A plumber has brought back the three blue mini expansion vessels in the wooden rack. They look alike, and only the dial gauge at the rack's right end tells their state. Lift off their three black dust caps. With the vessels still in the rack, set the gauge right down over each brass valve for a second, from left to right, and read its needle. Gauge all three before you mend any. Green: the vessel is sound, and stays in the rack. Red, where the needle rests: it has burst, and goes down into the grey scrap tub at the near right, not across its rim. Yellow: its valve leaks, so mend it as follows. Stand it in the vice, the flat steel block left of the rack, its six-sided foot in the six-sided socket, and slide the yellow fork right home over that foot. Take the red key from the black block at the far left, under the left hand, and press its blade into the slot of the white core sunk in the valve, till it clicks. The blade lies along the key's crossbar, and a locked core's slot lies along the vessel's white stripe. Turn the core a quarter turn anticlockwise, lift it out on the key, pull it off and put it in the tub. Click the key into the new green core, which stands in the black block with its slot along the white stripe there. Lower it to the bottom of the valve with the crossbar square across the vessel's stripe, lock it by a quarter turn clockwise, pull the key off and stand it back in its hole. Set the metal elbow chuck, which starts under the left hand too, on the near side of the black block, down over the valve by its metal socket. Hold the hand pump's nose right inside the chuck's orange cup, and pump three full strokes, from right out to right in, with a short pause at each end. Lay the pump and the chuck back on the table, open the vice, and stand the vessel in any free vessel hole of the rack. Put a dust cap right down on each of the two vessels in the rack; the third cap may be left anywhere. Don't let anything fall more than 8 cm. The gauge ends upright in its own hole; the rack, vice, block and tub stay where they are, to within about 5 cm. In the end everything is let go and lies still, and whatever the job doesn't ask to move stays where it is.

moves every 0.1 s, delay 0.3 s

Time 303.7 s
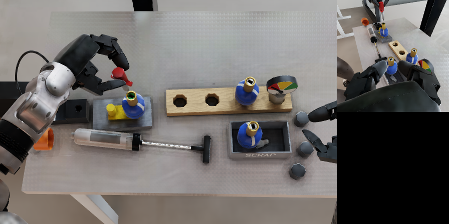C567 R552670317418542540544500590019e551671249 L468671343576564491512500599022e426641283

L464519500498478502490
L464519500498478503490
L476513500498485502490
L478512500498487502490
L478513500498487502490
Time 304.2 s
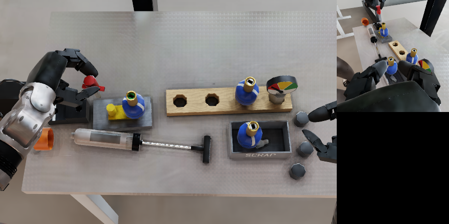C567 R552670317418542540544500590019e551671249 L453679343573567513480503598022e423643277

L479514499497488502490
L484514499498491501490
L489515498498494501490
L492516498498496500490
L495512498498497501490
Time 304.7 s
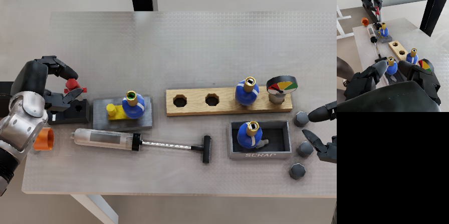C567 R552670317418542540544500590019e551671249 L444683344568568526462503592022e422644276

L496512498
L497513497
L498515497
L498515496
L499513496
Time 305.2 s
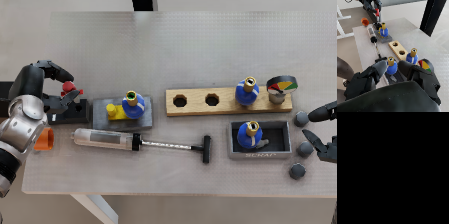C567 R552670317418542540544500590019e551671249 L442686344567568529457504590022e423646276

L498510496
L499508496
L499508496
L499507496
L499507496
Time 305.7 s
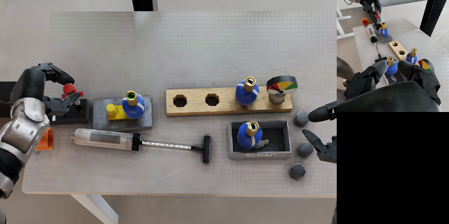C567 R552670317418542540544500590019e551671249 L442688345567568530456504590022e424647276

L499505497
L499504498
L500502499
hold
hold
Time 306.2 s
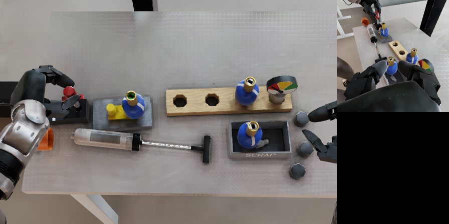C567 R552670317418542540544500590019e551671249 L442690344566569528456505590022e424648276

hold
L500501501500502499490
L499503501500503499490
L498505501
L499505501
L500505501
L500506500
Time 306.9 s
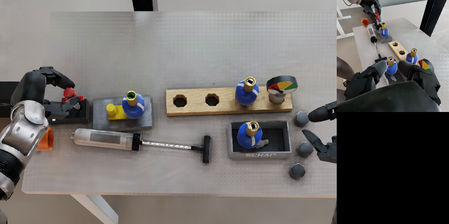C567 R552670317418542540544500590019e551671249 L441691344567569527458506591022e424648276

L499506500
L499507500
L499507500
L500507500
L500504500
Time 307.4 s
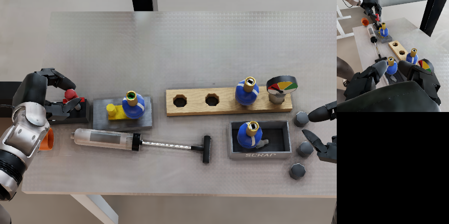C567 R552670317418542540544500590019e551671249 L441693344567569527459505591022e425649276

L500502500
hold
hold
hold
hold
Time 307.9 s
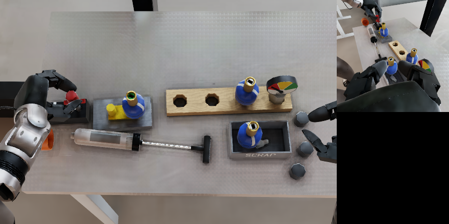C567 R552670317418542540544500590019e551671249 L441695344567569527459505591022e426651276

L500503500
L500506500
L500507500
L499508500
L499505500
L499503500
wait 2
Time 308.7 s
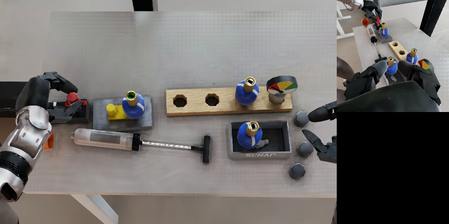C567 R552670317418542540544500590019e551671249 L441698344567569527459505591022e427652277

hold
L500501499500500500524
L500500499500500500524
L500500499499500500518
L500499500500500500512
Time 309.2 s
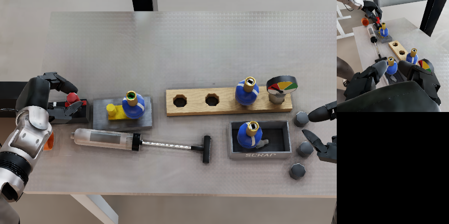C567 R552670317418542540544500590019e551671249 L441698344568569527459505591022e427652277

L499500500500499500509
L500498501500500500507
L500499501500500500506
L500499501500500500506
L500499500500500500505
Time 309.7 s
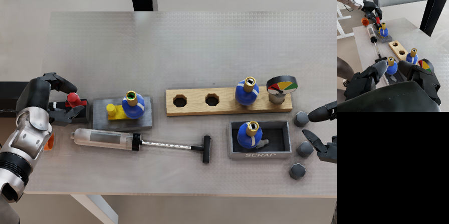C567 R552670317418542540544500590019e551671249 L441698344567569526459506591035e427652276

L500490500500500500505
L500482500500500500505
L496469498500501502506
L494461495500503504506
L486468488499507510508
L485481481498512513507
L478493478498514517509
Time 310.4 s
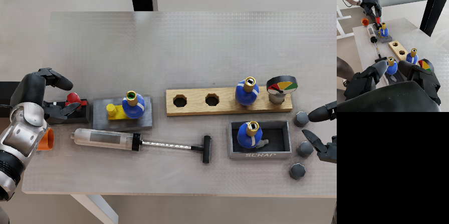C567 R552670317418542540544500590019e551671249 L440691343566571525460505591036e424648275

L476499477498515518508
L476501477498515519510
L474501477498515519509
L475506477497515519509
L473509477497515519508
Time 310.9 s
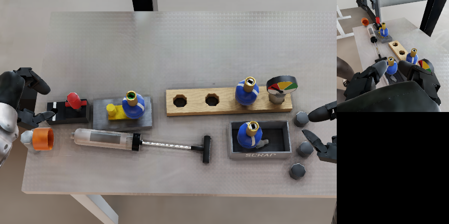C567 R552670317418542540544500590019e551671249 L430684335552584513475500597041e418638269

L480518483498511514509
L485523490499506509508
L491524495500503505507
L492520496500502504506
L492516496500501504505
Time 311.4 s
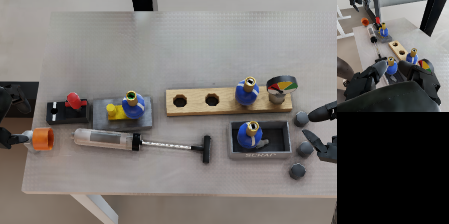C567 R552670317418542540544500590020e551671249 L421688326532595502495500600046e416634265

L494513497500500503505
L495512498499500502505
L496511498499499501505
L496511498499499501505
L497510499
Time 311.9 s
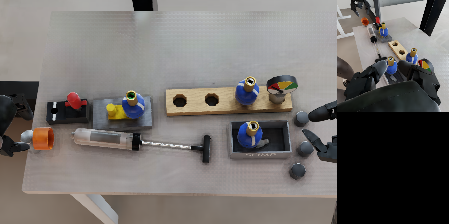C567 R552670317418542540544500590020e551671249 L419695325528596501499499600048e416638266

L497510499
L496507498
L496504498
L496502498
L497502498
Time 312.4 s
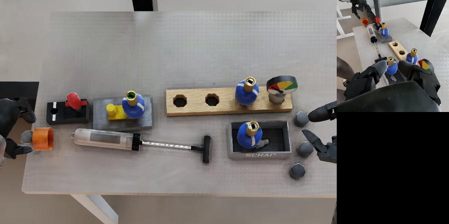C567 R552670317418542540544500590020e551671249 L419699325528596501499500600048e417640267

L497502498
L497502498
L497502499
L498501499
hold
hold
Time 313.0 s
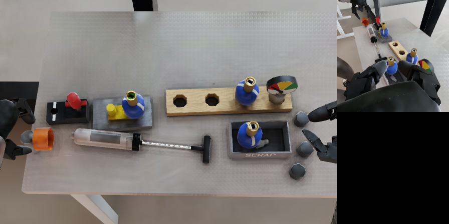C567 R552670317418542540544500590020e551671249 L419699325528596501498500600048e417641267

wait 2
L500506500
L500510500
L500513500
L499509499
L500508499
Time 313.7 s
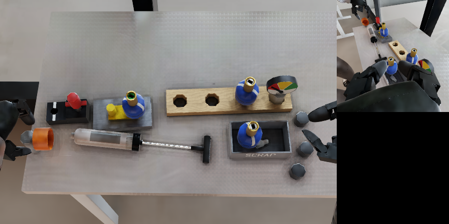C567 R552670317418542540544500590020e551671249 L419700325528596501498500600048e418641267

L500508499
L501510499
L500510499
L500510499
L500507499
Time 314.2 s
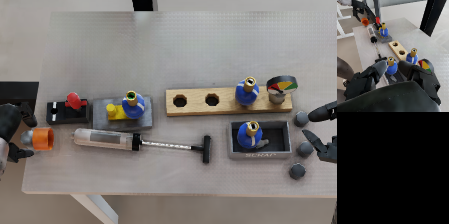C567 R552670317418542540544500590020e551671249 L419704325528596501498500600048e419644268

L500504499
L500502499
L501502499500500500465
L502502499500500500465
L502501500500500500475
